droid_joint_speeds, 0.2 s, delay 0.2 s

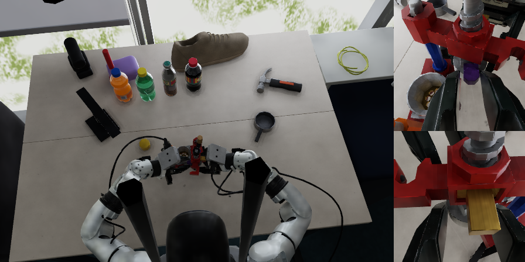R joints -52 -47 41 1 43 26 43, 323 -9 111, 21 86 -47, 98 -21 4, 36. L joints -53 54 -36 -7 -44 33 -40, 317 23 132, 26 -84 -47, -96 -26 -6, 19. Camera -27 12 1047, 44 -3 -90, -8 -100 -1

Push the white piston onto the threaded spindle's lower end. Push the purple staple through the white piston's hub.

[0.00, -0.02, -0.01, 0.02, 0.01, -0.01, 0.03, 0.37, 0.05, 0.29, 0.14, -0.14, -0.16, 0.02, -0.11, 0.78]
